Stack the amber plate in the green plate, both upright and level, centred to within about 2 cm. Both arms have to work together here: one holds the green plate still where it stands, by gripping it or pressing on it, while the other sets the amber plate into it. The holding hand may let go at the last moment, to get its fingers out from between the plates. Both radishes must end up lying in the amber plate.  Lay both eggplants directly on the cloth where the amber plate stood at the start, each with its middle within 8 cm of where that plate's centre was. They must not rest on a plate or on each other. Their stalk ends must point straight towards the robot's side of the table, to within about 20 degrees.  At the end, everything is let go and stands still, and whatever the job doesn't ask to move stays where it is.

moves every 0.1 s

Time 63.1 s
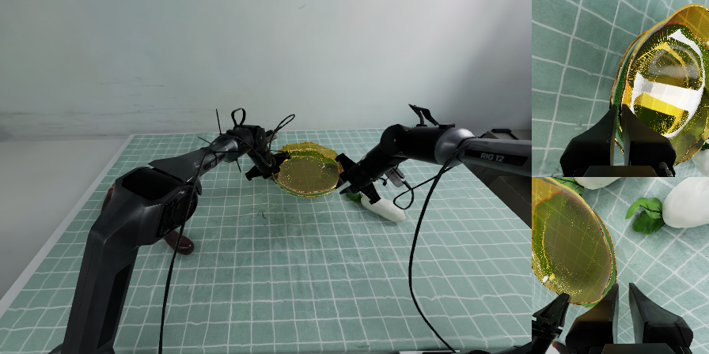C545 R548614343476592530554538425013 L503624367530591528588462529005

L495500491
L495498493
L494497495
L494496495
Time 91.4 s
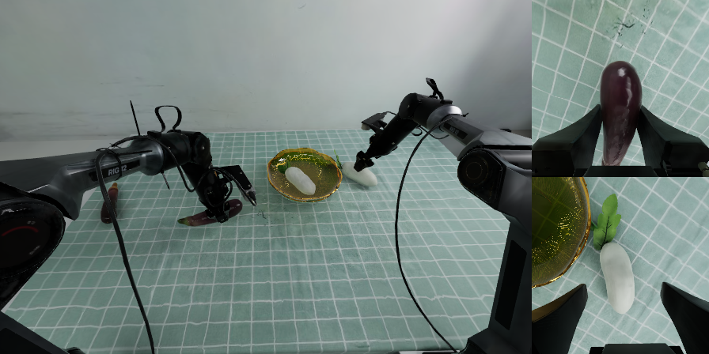C545 R578616374486596523580497560092 L465617324507600501546498411041

R498515497496497500500 L492491526500474502490
R498516497496497500500 L492493526501474502490
R498517497497496500500 L491494526501474502490
R497517498497496500500 L491495527502474501490
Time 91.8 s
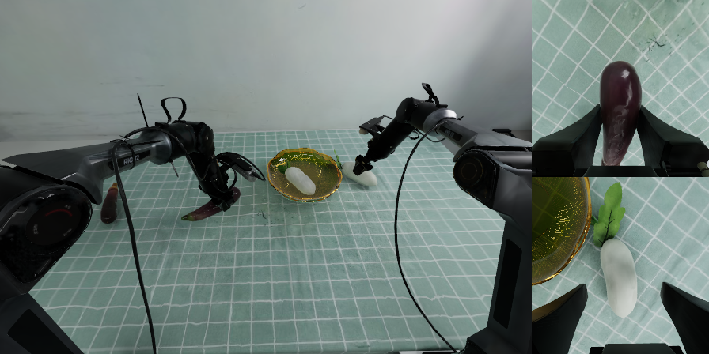C545 R577620374485597520578499563092 L465616332505600502569498427040

R497517499497497500500 L491495527503474500490
R497518500497498500500 L491496527503474500490
R496517501 L492496528503474500490
R496516502 L492498529503474500490
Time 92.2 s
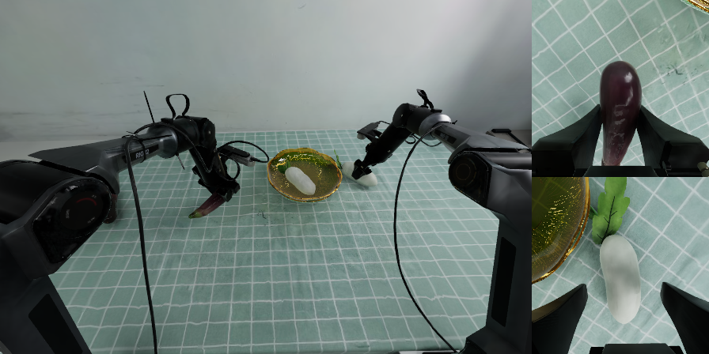C545 R577625373485597518577500564092 L464617341505600506588498452040

R496515502499498500500 L491499528503474500490
R496515502 L491501528502473500490
R495515501 L491502528502473500490
R495514501 L491504528502474500490
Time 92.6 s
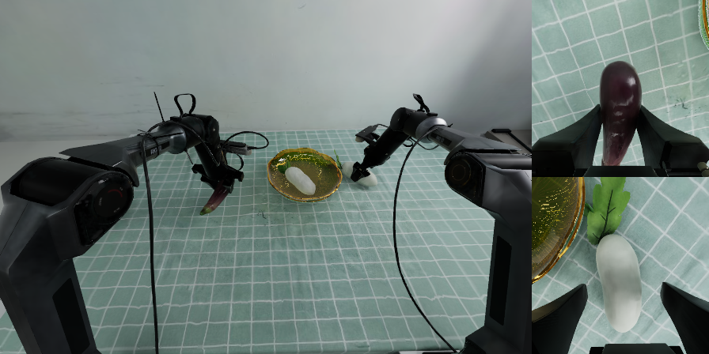C545 R577628374485597517576500565092 L464619350504600508598498478040

R495512501 L491505527502474500490
R495511501 L491511522501479500490
R496511500 L491514517500484501490
R496510499 L491513512500489502490
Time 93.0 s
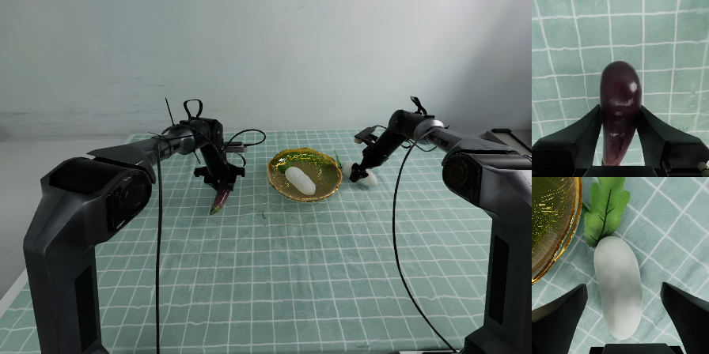C545 R577629375485597518576500565092 L463625355502600507600498499040

R496509499 L492511510500493502490
R496509499 L493507509501496502490
R496508499 L494505509502497501490
R496508499 L494503509502498501490
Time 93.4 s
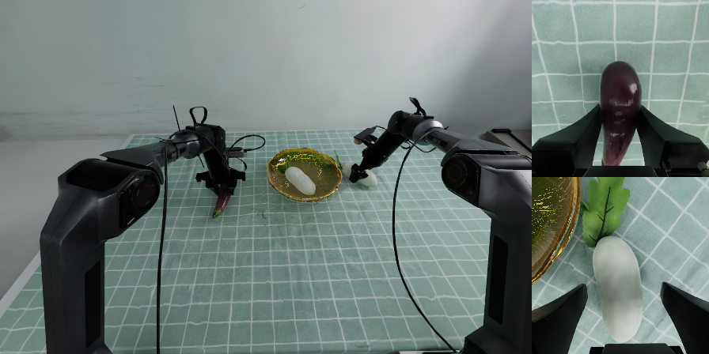C545 R577630375485597518576500565092 L463630355501600505600499503040

R496507499 L494502508502498501490
R496507499 L494502508
R496506499 L495501508502498501490
R498503500 L495501508503498501490
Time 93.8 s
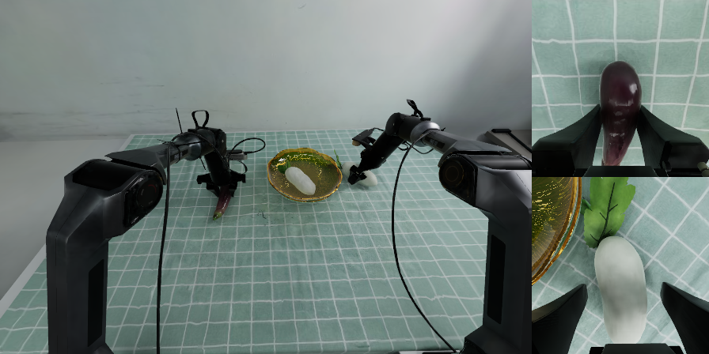C545 R576632375485597517576501565092 L462633355501600504600499503040

R499502500 L495499508503498501490
L495498507503498501490
L494498506
L494498506
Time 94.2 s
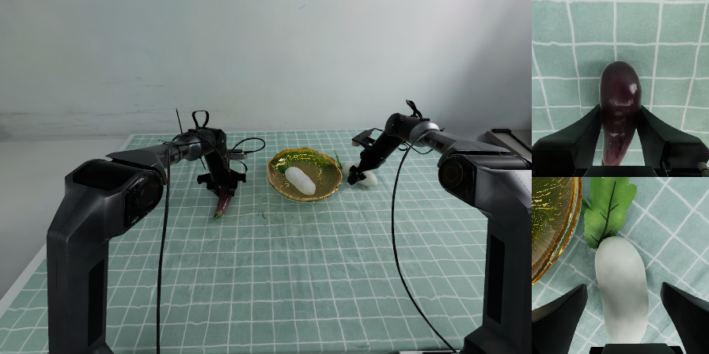C545 R576632375485597517576501565092 L463633356501600505600499503040

L494498505
L494498505
L495498505
L495499504
L497499503
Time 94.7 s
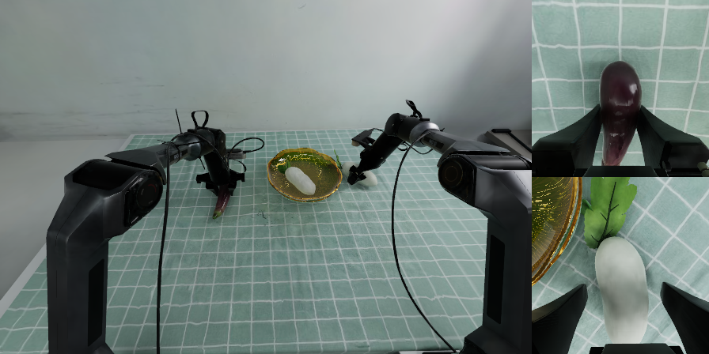C545 R576632375485597517576501566092 L461633356500600506600500504040

L499499502
hold
hold
hold
R500500500500500500460 L501499500500500500524
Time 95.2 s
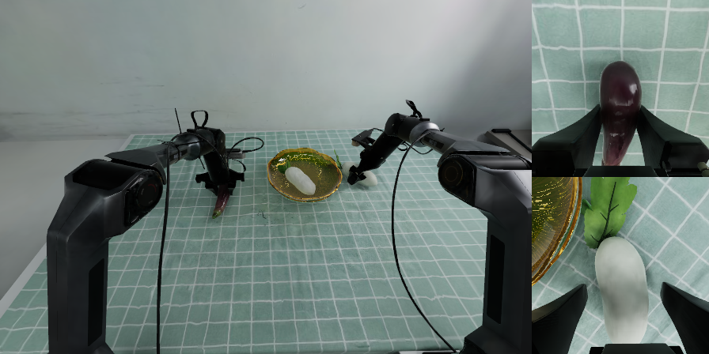C545 R576632375485597517576501566092 L461633357500600506600500505040

R500500500500500500460 L501499500500500500524
R500500500500500500460 L501499500500500500520
R500500500500500500460 L500499499
R500500500500500500460
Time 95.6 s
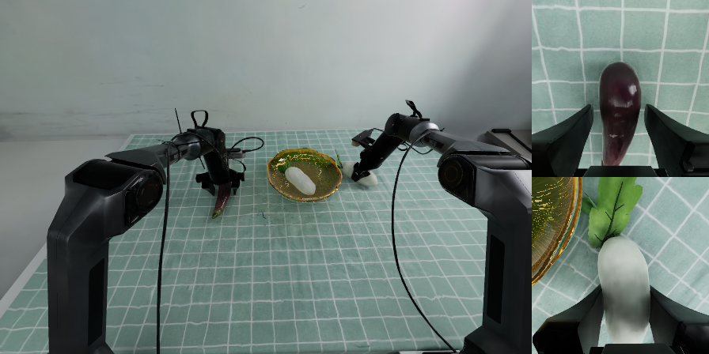C545 R576632375485597517576501566046 L461633357500600506600500505063

R500500500500500500460
R500500500500500500460
R500500500500500500460
R504499501
R507498502
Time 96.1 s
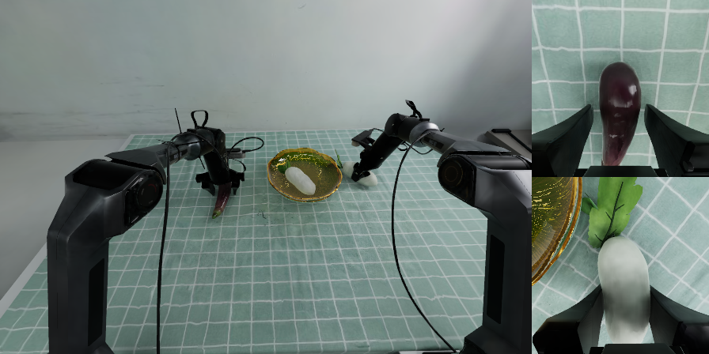C545 R576632375485597517575501566046 L461633357500600506600500505063

R515493504 L500492499
R522489506 L500485499501501499500
R525475506502501500490 L495468497504500499500
R522463505505501500490 L490452496506499499500
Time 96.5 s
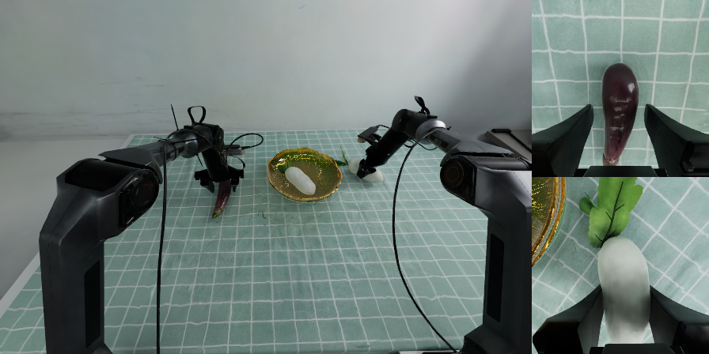C545 R580630377485597517575500566046 L461629357500600508600499505063

R509459503507501500490 L477456493505497499500
R498455502508501500490 L467467491502496499500
R490456501508501500490 L461477490500495500500
R481466500506502500490 L458486490499495500500
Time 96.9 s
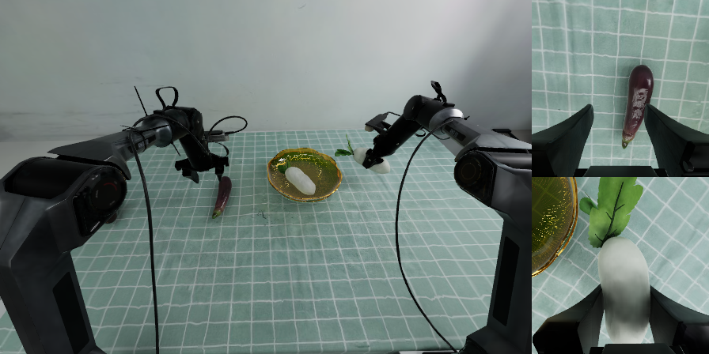C545 R581618377485596524576496565046 L450615356501599514599498511063

R471475499504503500490 L458491489499495500500
R466480499502503500490 L458494489498495500500
R476484499502503500490 L470496492499496500500
R477486499501503500490 L470497492499496499500
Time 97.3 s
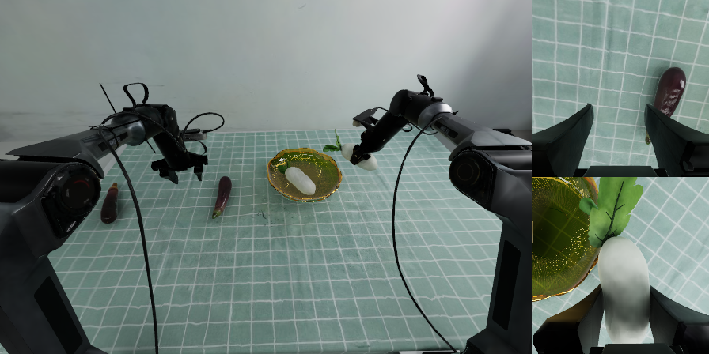C545 R570614377483595526577496564046 L437613354499599513598499518063

R474487498501504499490 L466499491498496499500
R469489498501504499490 L462499491498496499500
R474488498501503499490 L470499493499496499500
R474490499 L470499492499496499500
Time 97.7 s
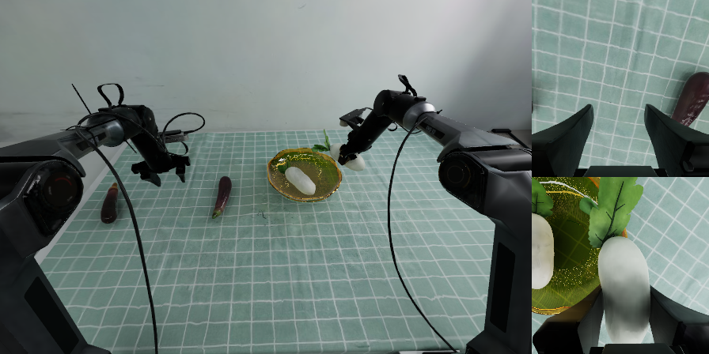C545 R559614376484596525579497562045 L424613352497599512597500524063

R472491499501503500490 L468499491499495499500
R468492500501504500490 L463499491499495499500
R475492501501503500490 L471499493500496498500
R476497500501503500490 L471499493500496498500
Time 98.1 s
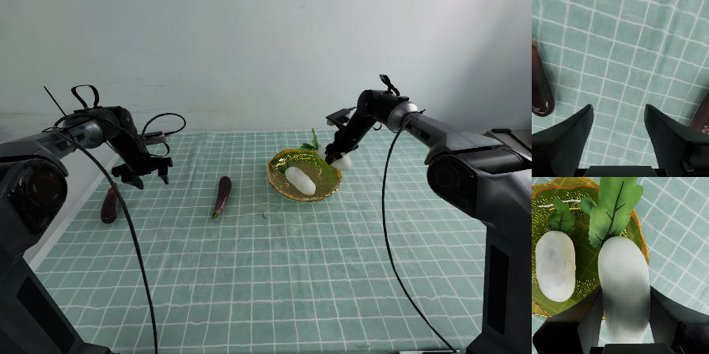C545 R549612375483595525580498560045 L412613350496599511595500530063

R477504499499503499490 L468500493500496498500
R476508500499503499490 L464500493500495498500
R481506501500503499490 L471499494500496499500
R487509501499502499490 L471500495500496499500
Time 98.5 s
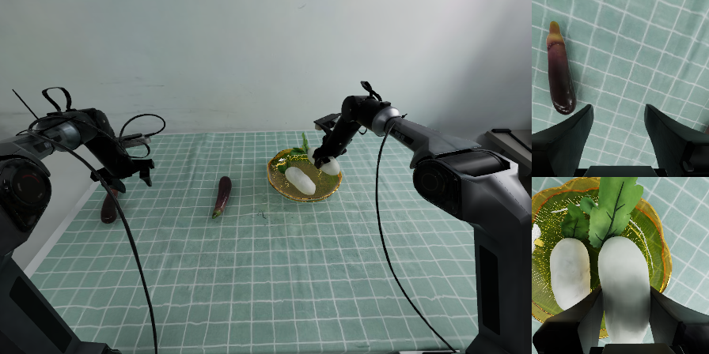C545 R541616373484596523581500558045 L400613347495599511593500536063

R492512503499502499490 L468501496501496499500
R495516504498502498490 L462502495501495499500
R497512503 L470502496501496499500
R500510503 L472504498501496498500
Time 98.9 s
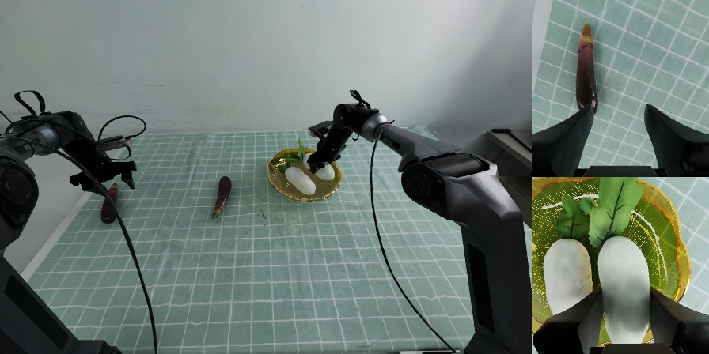C545 R538622373485597520582501557045 L388613345494599511591500542063

R501508503500501498490 L473505499501497498500
R503508503 L475505500501497498500
R504509503499501498490 L477505499501497499500
R503506503 L482504499
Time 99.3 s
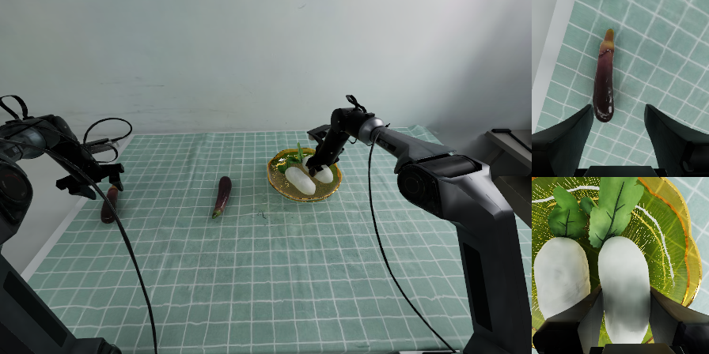C545 R538625373485597519582501557045 L381614344494599511589500545063

R503503503 L489503501
R503499503 L491503502501499499500
R503498503 L492503503
R503499503 L492503502
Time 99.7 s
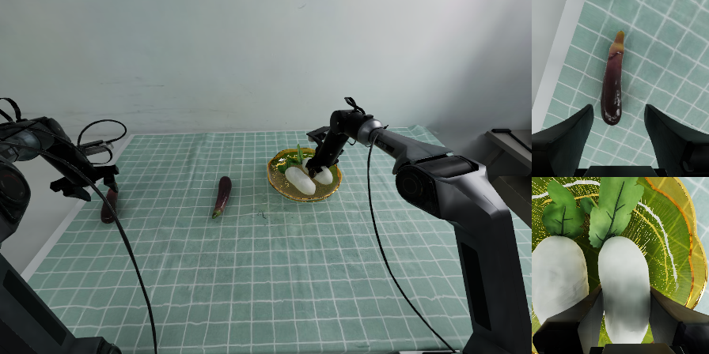C545 R538627373486597518582502557045 L377615343494599511588500547063

R503499503 L492503502501499498500
R503500503 L493503502
R503501502 L493503502
R503501502 L496502502500500498500
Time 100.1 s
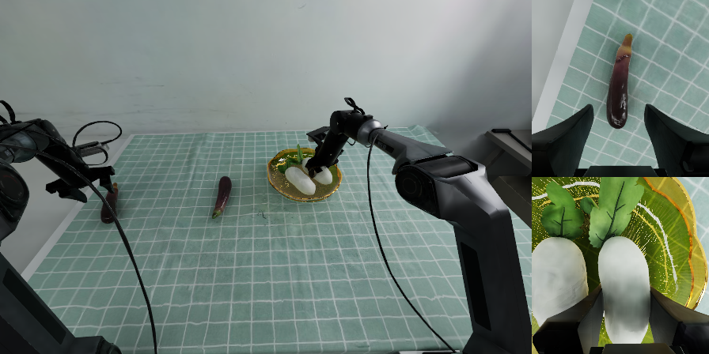C545 R538627374485597518582502557045 L373616343494599511588500548063

R503500502 L498501502
R503499501 L501501502
R503499501 L502501501
R503499501 L502501500
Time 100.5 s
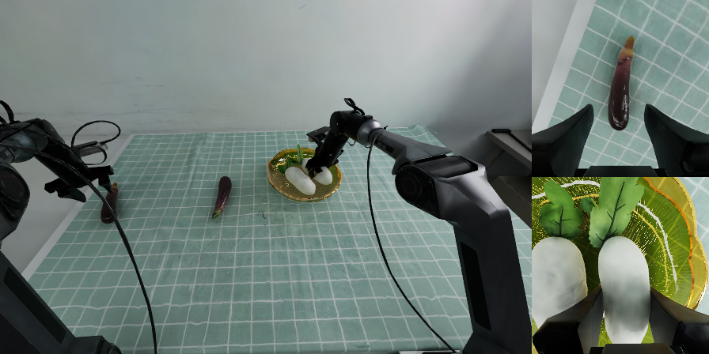C545 R538627374486597518582501557045 L372616343494599511588500548063

R503499502 L503502500
R502499501 L502501501
hold
hold
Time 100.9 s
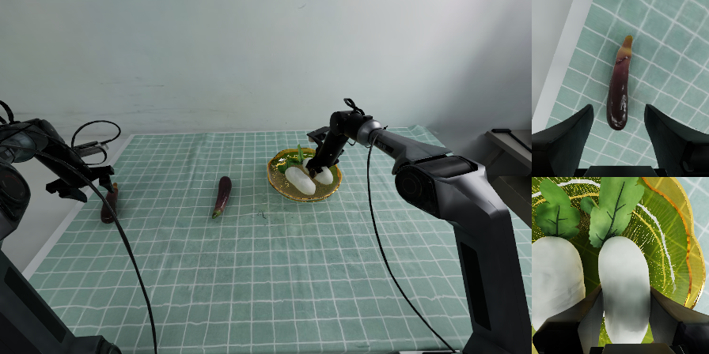C545 R539627374487597519582500557045 L373617343495599511588499548063

hold
hold
R500498500500500500518 L500503499499499500518
R500498500500500500518 L500506499499498499518
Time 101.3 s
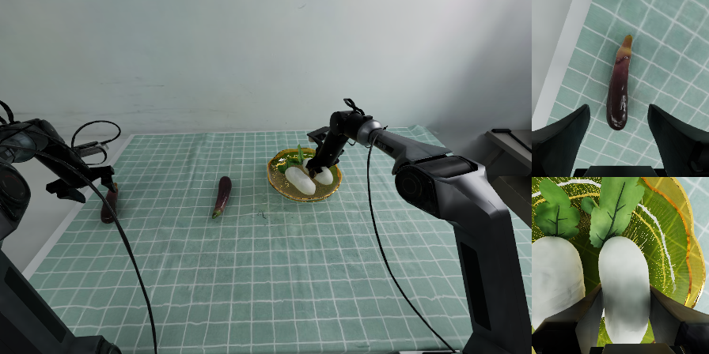C545 R539627374487597519582500557054 L373617343496599511588498548076

R500494500500500500514 L500514498498497499509
R500490499 L500521498496496498500
R502476496502500501500 L500527498496496498500
R503463494504500501500 L500531499496496498500
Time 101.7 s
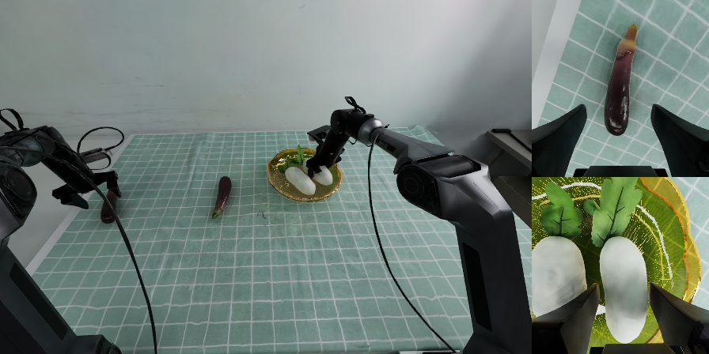C545 R539624374487597520583500556062 L373623342498600507586498550080

R502464494504499501500 L499525500497497499500
R502468491 L499519500498498499500
R503475488501500501500 L499514500
R504478487 L499511501
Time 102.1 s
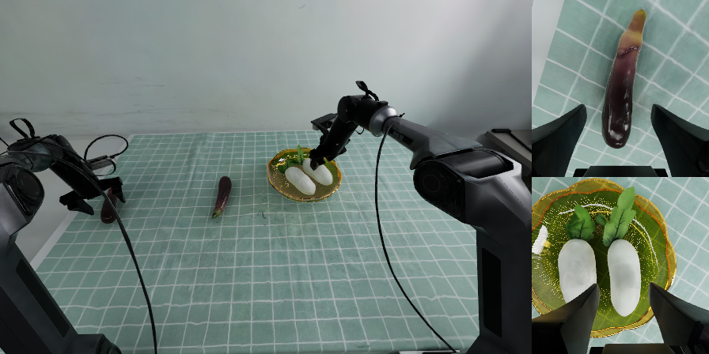C545 R539614372485596524582498557062 L373629342500600504586498551080

R504481489501500501500 L499509502
R503483491 L500509501499499500500
R503486492 L500508500
R502490495 L500507500
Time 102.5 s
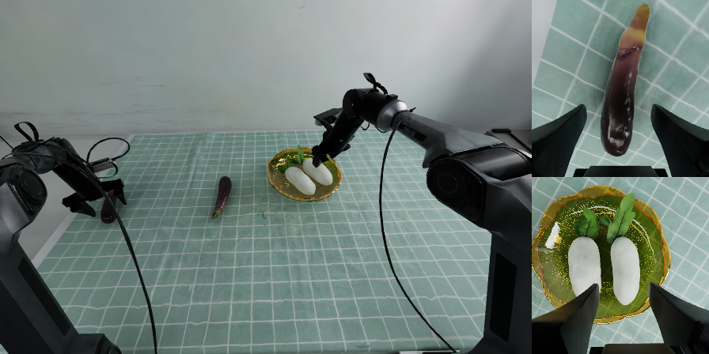C545 R540609369485595526582498557062 L373632342500600503586498551080

R502492495 L500504501
R503492494 L500503501
R503491493500500500500 L500503502
R503490492 L500504502
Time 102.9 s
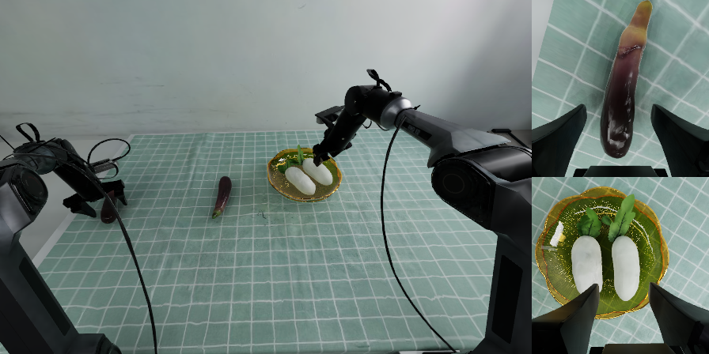C545 R540607368485595526582498557062 L373632342501600502586498551080

R502492494 L499504502
R502494497 L499503502
R502497498 L500502502
R501498498 L500501502
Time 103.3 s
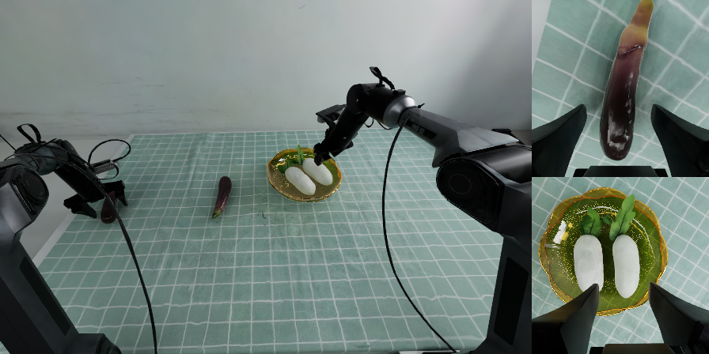C545 R540605367485595526582498557062 L373633342501600502586498552080

R501498498 L499501502
R501498498 L500501501
R501498498
R501499499
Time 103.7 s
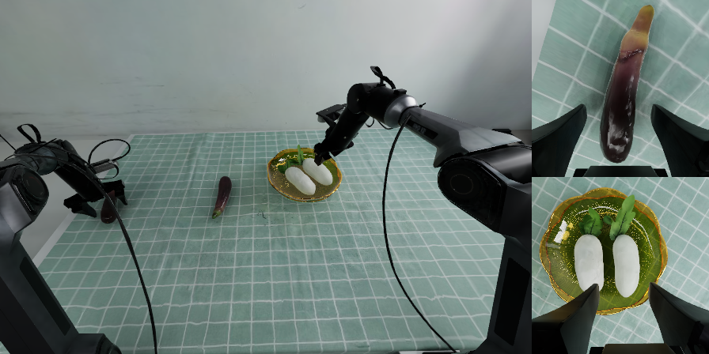C545 R540605367485595526582498557062 L373633343500600504585498553080

hold
hold
hold
hold
hold
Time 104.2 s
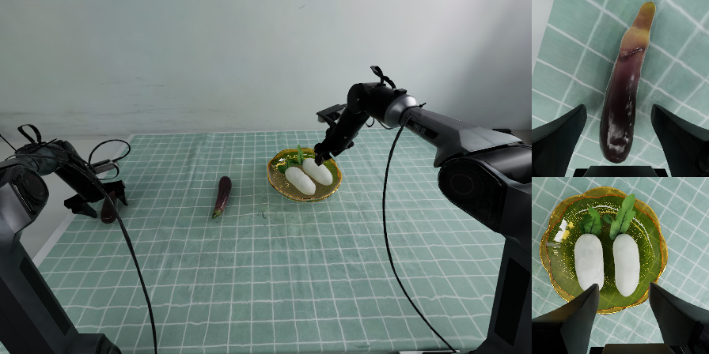C545 R540605367485595526582498557062 L373633342500600503585498553080

L500500500500500500460
L500500500500500500460
L500500500500500500460
L500500500500500500460
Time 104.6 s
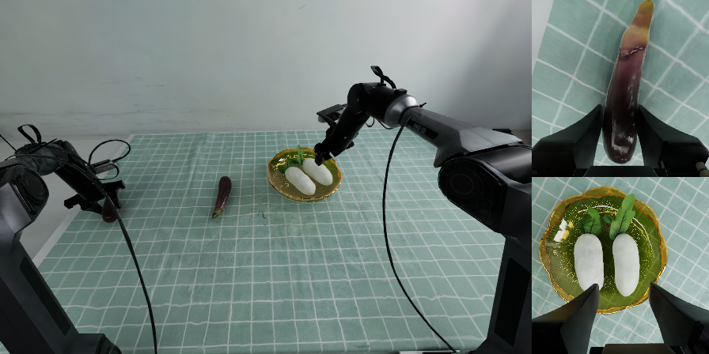C545 R541605367485595526582498557062 L373633342500600503585498553038

L500500500500500500462
L500500500500500500464
L500500500500500500464
L500500500500500500464
L500496500
L500492500500498500490
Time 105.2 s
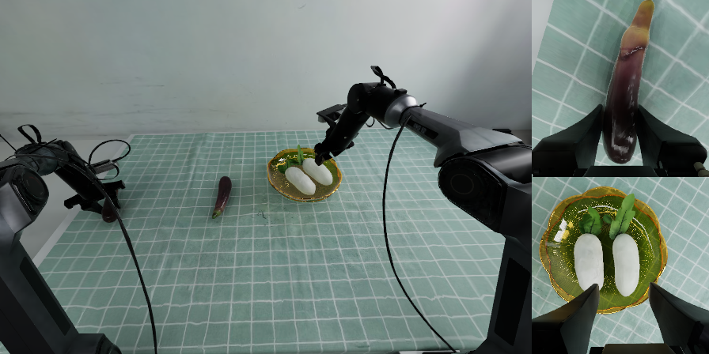C545 R541605367485595526582498557062 L373633342500600503585498553037

L502486500500493500490
L504481501500489500490
L507479502500483500490
L509480503500480500490
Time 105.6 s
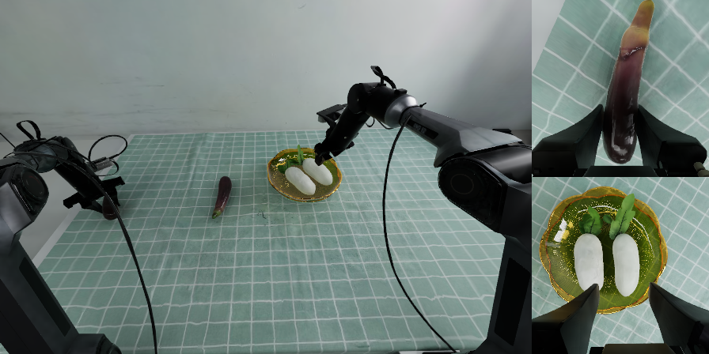C545 R541605367485595526582498557062 L374630343500600503576498564037

L509484502500477500490
L509488502500477501490
L509490502500476501490
L509491502500476501490
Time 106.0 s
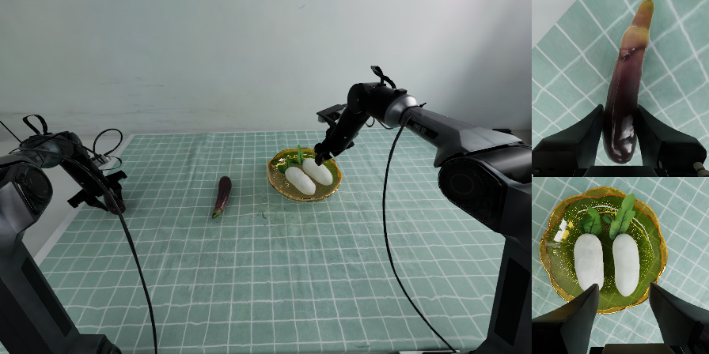C545 R541605367485595526582498557062 L377628344499600502557499582037

L510493501500476500490
L510493500500476500490
L510495499500476500490
L510496498500476500490
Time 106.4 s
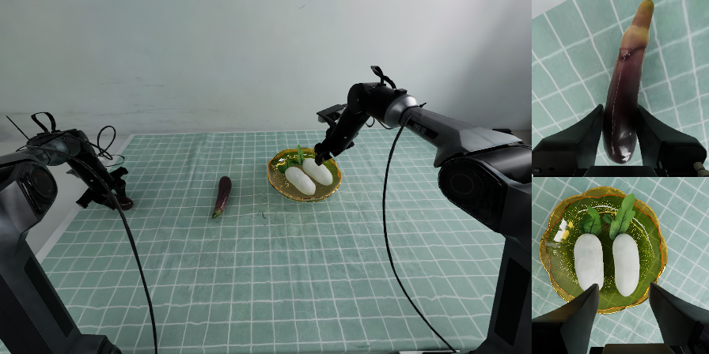C545 R541605367485595526582498557062 L380628345498600502532499595037

L510501498499477500490
L509504499499478501490
L506503499500484501490
L504504499499490501490
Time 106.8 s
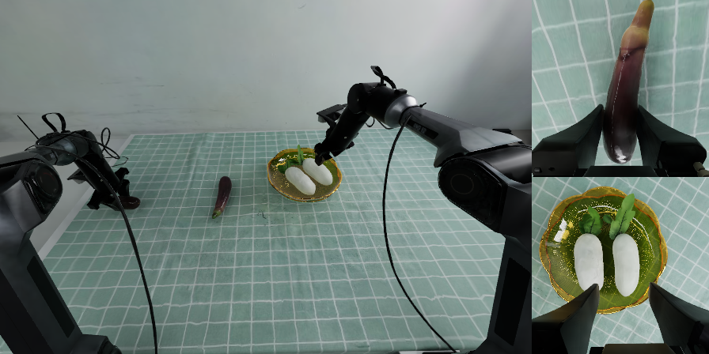C545 R541605367485595526582498557062 L383629344497600501510500600037

L503506499500493501490
L502507500500494501490
L502508500500494500490
L501507500500496500490
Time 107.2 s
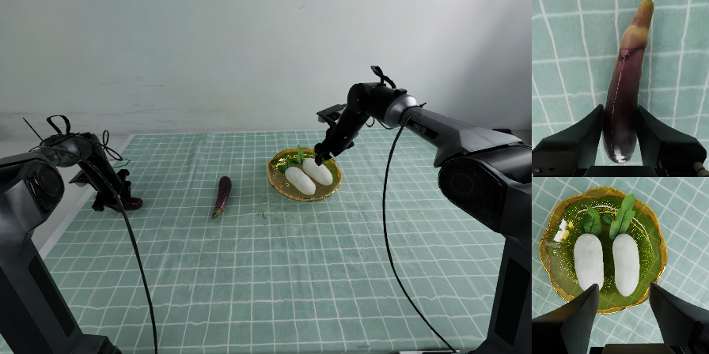C545 R541605367485595526582498557062 L384631344496600501502499600037

L501508500
L501506500
L501504500
L501502500
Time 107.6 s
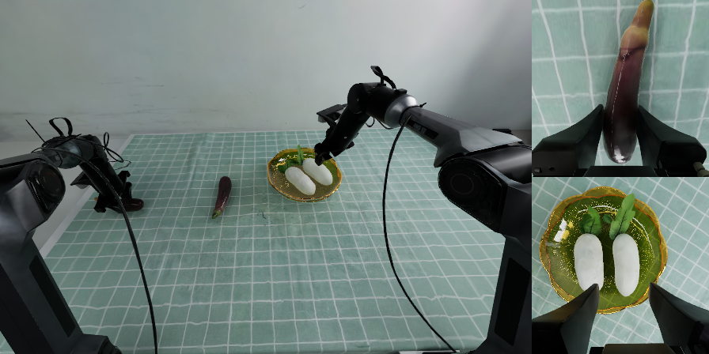C545 R541605367485595526582498557062 L384632344496600501501499600037

L501502500
hold
hold
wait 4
L499499500500500500540
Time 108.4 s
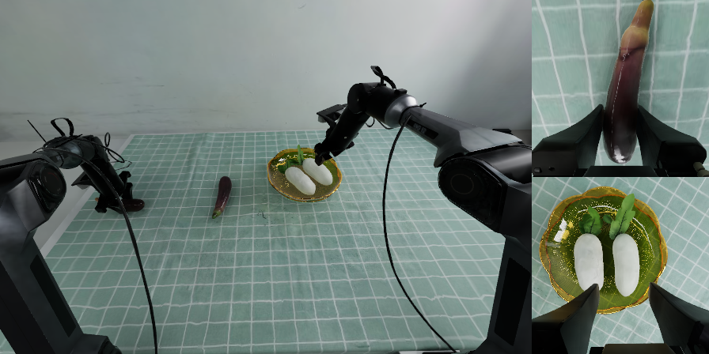C545 R541605367485595526582498557062 L384633344496600500501500600037

L500499500500500500540
L500494500501500500538
L501488499502500499519
L503470499507500496500
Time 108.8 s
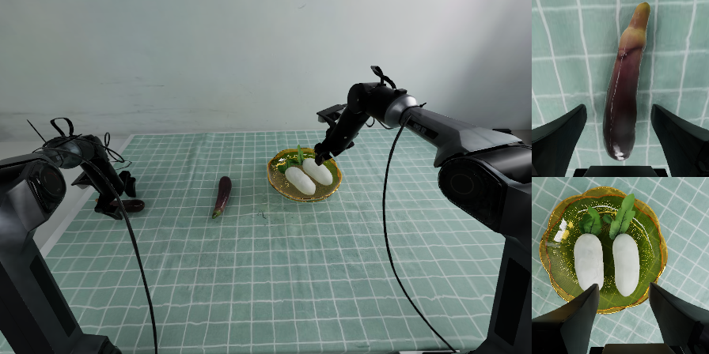C545 R541605367485595526582498557062 L384631344496600501501499600080

L504454499511501494500
L505453499511501494500
L504461498509501494500
L504478497504513497500
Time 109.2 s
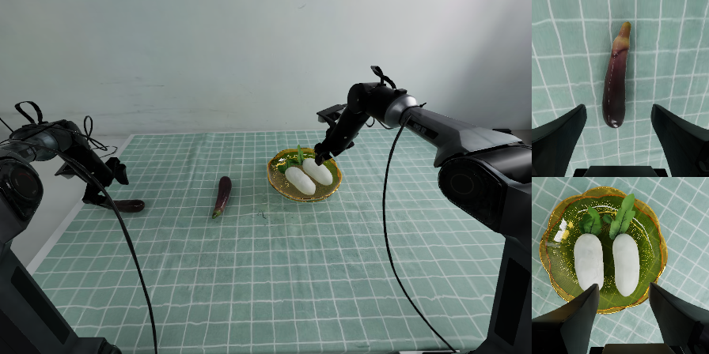C545 R541605367485595526582498557062 L384619345500599513503487599081

L503489497502525500500
L502494497501542504500
L502495498501554507500
L502495498501563509500
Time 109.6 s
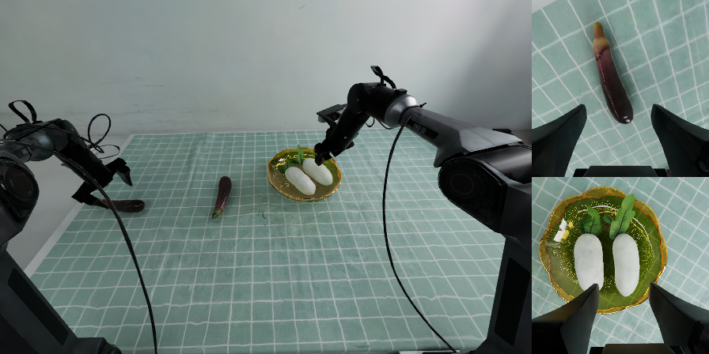C545 R541605367485595526582498557062 L385618344502599511548489587081

L501494499501568509500
L501494500502569509500
L500494501502570510500
L500493501502570510500
